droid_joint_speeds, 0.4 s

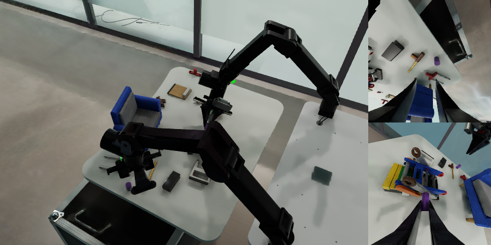R joints 14 135 82 -19 -59 -102, 391 -33 52, -9 86 -50, 82 35 45, 15. L joints 5 130 111 -61 9 -136, 487 308 111, 15 -14 -98, 64 76 -1, 38. Camera 58 757 1024, 32 -58 -75, -88 -48 0

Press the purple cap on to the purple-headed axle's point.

[0.00, 0.00, 0.00, 0.00, 0.00, 0.00, 1.00, 0.08, 0.12, -0.06, 0.21, 0.03, -0.02, 0.59]
